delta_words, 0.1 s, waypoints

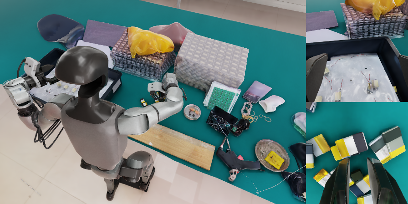R 45 806 553, -23 97 1, 6 0 100, 18. L -415 563 532, 59 26 77, 80 -1 -60, 82. Camera 823, 0 84 55, 100 0 0

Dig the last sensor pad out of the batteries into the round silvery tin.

R right 2 down 4 near 2 ccw 1 tipright 1 open 1 L right 0 tipaway 0
